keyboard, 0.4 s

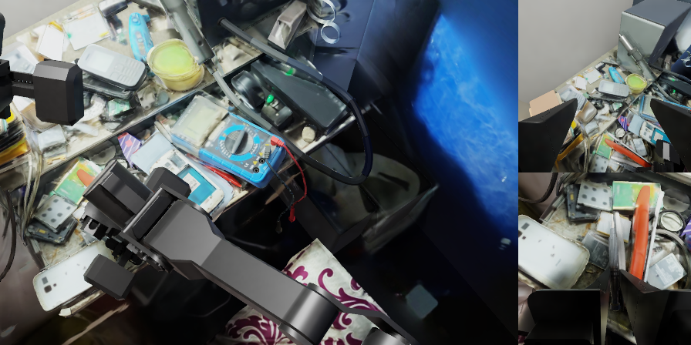R -200 764 221, -48 84 25, 47 0 88, 9. L -268 506 346, 11 63 76, 99 2 -16, 86. Camera 785, 0 92 38, 100 0 0

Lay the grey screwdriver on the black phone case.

R> d8 r33 w2 x7
